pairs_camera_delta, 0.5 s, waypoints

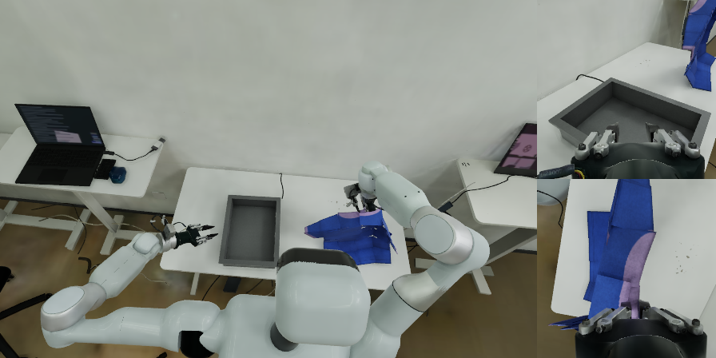R 394 126 1235, 18 45 87, -16 -86 48, 11. L -234 223 1315, 74 -8 67, 51 72 -47, 38. Camera 1452, 2 -56 -83

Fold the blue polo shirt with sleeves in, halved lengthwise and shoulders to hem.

R: position x=-1 y=-3 z=+2 rotation rx=+0.2 ry=+0.3 rz=-0.4 grip=-11 | L: position x=+0 y=+0 z=+0 grip=-1
